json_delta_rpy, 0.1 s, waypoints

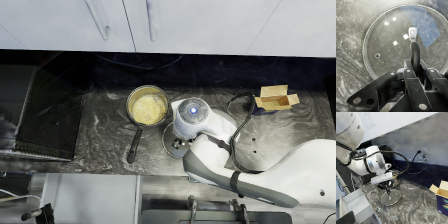R 480 134 63, 1 0 -100, -85 53 0, 14. Camera 338 194 842, 30 0 -95, 0 -100 0

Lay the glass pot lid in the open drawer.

{"arm": {"position": {"x": -10.0, "y": 0.0, "z": 29.9}, "rotation": {"roll": 0.0, "pitch": 0.2, "yaw": 0.1}, "grip": 0.00}}
